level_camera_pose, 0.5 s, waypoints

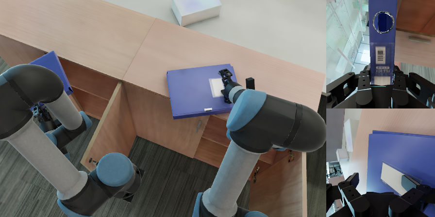R 262 1139 640, -23 64 73, 19 77 -61, 84. L -563 1194 548, -47 -2 88, 14 98 10, 34. Camera 1213, 0 91 41, 100 0 0
R565785410477564573519577439084 L359798387453498588514598510034

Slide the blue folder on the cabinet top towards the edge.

R565785410478565573519576438085 L366838388476523594522596482000
